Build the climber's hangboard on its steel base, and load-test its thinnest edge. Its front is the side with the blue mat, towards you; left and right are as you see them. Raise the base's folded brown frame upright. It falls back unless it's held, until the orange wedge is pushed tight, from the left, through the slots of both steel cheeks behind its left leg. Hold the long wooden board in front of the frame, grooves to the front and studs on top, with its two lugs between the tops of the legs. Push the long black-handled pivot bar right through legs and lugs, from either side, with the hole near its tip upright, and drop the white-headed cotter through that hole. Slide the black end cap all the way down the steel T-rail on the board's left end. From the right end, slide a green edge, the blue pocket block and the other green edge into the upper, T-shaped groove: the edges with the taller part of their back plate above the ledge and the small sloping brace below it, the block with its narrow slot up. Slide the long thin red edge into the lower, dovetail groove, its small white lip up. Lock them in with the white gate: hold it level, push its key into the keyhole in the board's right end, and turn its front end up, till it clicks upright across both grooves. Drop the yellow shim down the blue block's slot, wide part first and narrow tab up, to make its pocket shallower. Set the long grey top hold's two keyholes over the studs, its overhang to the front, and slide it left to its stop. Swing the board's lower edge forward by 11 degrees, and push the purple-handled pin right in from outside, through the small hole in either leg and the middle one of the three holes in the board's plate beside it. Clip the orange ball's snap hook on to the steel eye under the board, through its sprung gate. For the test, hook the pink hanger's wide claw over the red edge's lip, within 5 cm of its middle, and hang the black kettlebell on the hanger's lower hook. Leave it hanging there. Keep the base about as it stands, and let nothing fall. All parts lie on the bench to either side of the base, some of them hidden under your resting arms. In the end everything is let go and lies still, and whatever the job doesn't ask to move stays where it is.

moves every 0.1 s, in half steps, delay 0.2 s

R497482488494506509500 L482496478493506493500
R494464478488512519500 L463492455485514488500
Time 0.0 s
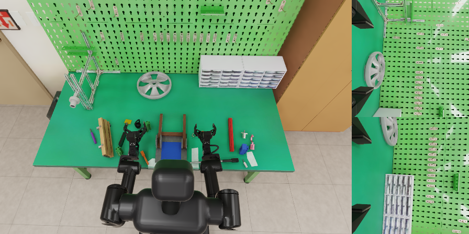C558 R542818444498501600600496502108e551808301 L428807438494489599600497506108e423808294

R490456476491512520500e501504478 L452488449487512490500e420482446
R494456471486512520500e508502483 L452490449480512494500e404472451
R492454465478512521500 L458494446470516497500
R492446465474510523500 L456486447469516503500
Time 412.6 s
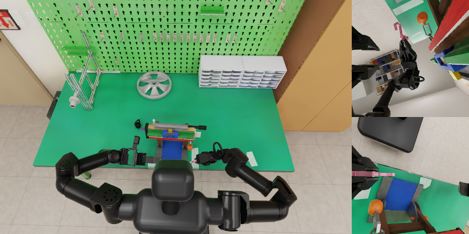C558 R527825375442580513480471594011e616767304 L476804366600506495503407464029e369750324

R449488482498472482490
R428476483503466482490
R432474488505466481490
R438472491506468480490
R443470495511468479490
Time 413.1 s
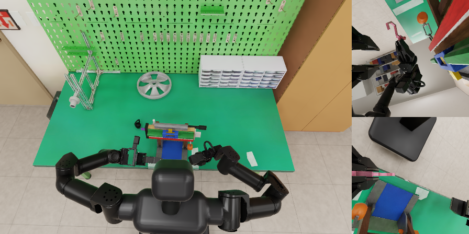C558 R519824371452588502460476588011e610772312 L476804366600506495503407464029e369750324

R449470496514468477490
R454470498514470477490
R456468501517472478490
R458468507521472477490
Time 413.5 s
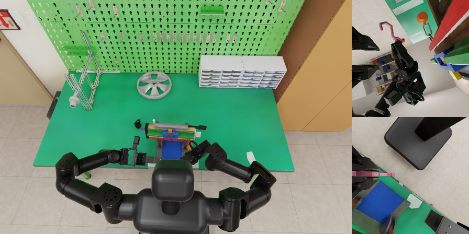C558 R509819369467594499438479576011e600774326 L476804366600506495503407464029e369750324

R460468508523472481490
R461468510526474482490e463456562
R466470509526476482490e465446561
R468468513528474480490
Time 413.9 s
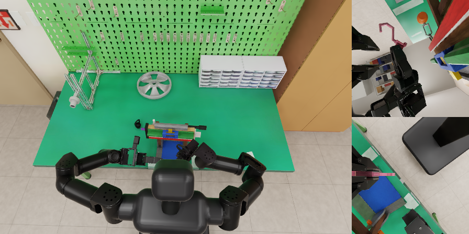C558 R501813370481598508422480560011e591772338 L476804366600506495503407464029e369750324

R469472514528474480490
R470478512528474480490
R472482512528476480490e461438547
R474486511526476482490e461428547
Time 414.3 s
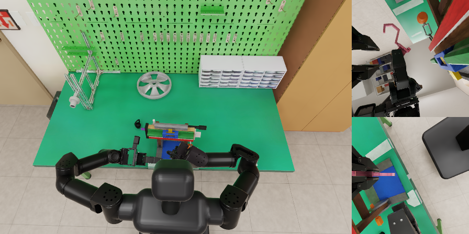C558 R495808373492596525411482541011e584763348 L476804366600506495503407464029e369750324

R478482518530474479490
R475482517529474478490
R475486520527476479490
R475486527526476482490e454432528
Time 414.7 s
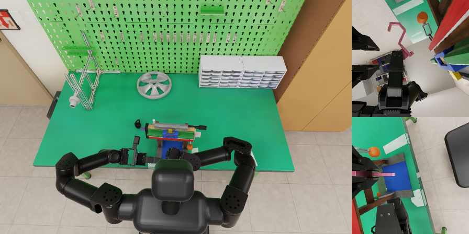C558 R490805375499591542403489522011e576753355 L476804366600506495503407464029e369750324

R487492536518484487490e470430521
R497490544511492491490
R499494540505498497490
R497496530
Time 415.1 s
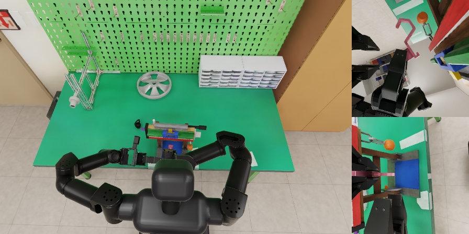C558 R486804381502584554400497507011e569743360 L476804366600506495503407464029e369750324

R499496524502500499490e493470504
R499496522e493466504
R499494522505498497490
R499498517
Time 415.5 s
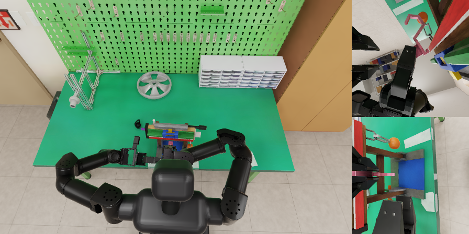C558 R486803386502583555400498507011e569739360 L476804366600506495503407464029e369750324

R498498515
R498498515
R499498510e498484501
R499498506e498484501
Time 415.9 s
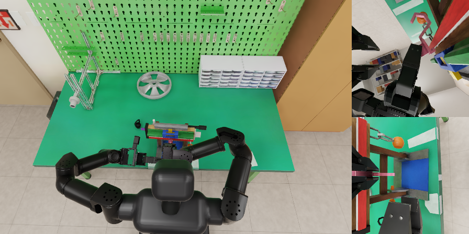C558 R486803390503582557400500506011e568736361 L476804366600506495503407464029e369750324

hold
hold
hold
hold
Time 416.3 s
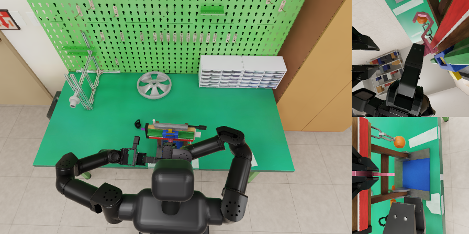C558 R486803390503582557400499506011e567735361 L476804366600506495503407464029e369750324

R499498506
R498498513502498499490
R497498514
R498500513
R500502512
R501502513
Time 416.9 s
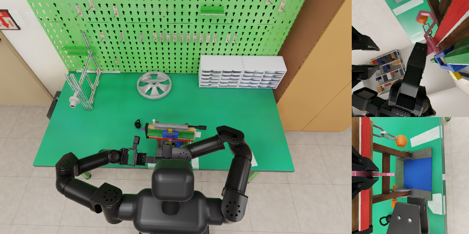C558 R486803392503582557400500505011e567734361 L476804366600506495503407464029e369750324

R501502513
R502500508e496490500
R502500503e496490500
hold
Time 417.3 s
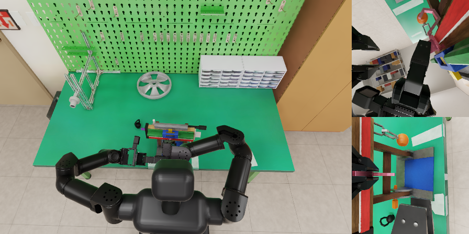C558 R486803394503582557400500505011e567734361 L476804366600506495503407464029e369750324

hold
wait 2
R499500503
R501502506502500499490
R501506506
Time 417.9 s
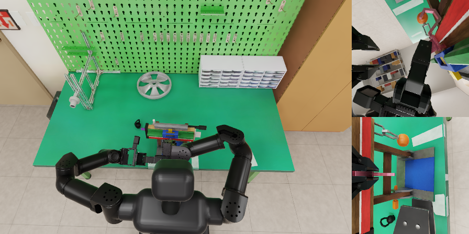C558 R486803395503582558400500505011e567733361 L476804366600506495503407464029e369750324

R501508502
R501510502
R502512499
R503508501
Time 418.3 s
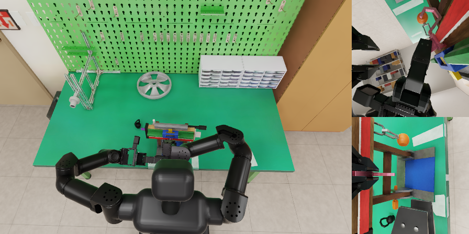C558 R486804395503581558400500505011e567733361 L476804366600506495503407464029e369750324

R501506502
hold
hold
hold
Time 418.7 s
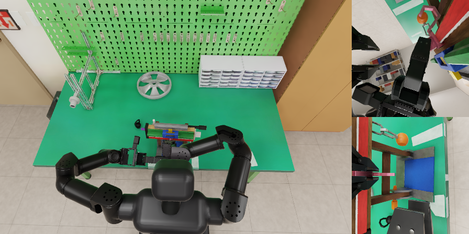C558 R486805395503581558400500505011e566733361 L476804366600506495503407464029e369750323

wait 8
R501502502500502500517 L485514521507490507500
R501502502500502500517 L469530545513480518500
R503502501500500500515 L476522534510484513500
R500478481500500500505 L478518532509486511506
R500454465 L471528544513480518506
R496458474 L476520534510484513505
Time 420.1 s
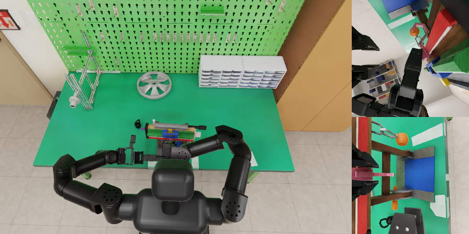C558 R486805394504581558400500506026e566733361 L471809372599515506516410459029e368749321

R497456476 L478518532509484511505
R499448468 L471528544515480517500
R494456475 L475520532510486513500
R498480492e494468499 L478522530509486511500
